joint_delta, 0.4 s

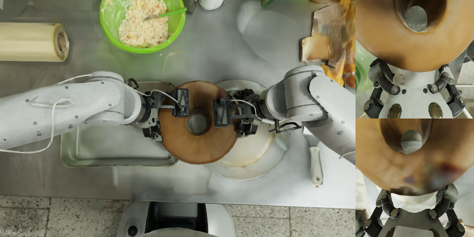R joints -11 -36 12 -103 -13 -45 65, 387 -135 113, -4 44 -90, 100 7 0, 120. L joints -23 -51 32 -107 7 -21 -35, 373 57 111, 2 -44 -90, -100 -6 0, 120. Camera 244 14 822, 18 1 -98, 4 -100 0

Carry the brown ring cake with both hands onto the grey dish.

R489572514513488425465501 L540418448539475544477501
